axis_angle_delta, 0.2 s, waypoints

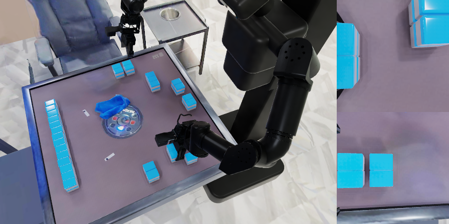R 377 -516 143, 25 1 -97, 4 -100 0, 92. L 344 107 27, 25 -1 -97, -4 -100 0, 73. Camera 571 581 1116, -22 -53 -82, -92 38 0

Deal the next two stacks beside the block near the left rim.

right position: 0.0 0.0 0.0; gripper: 9.2
left position: 0.2 -0.1 0.4; rotation: -0.19 -0.97 0.14 0.4; gripper: 5.6
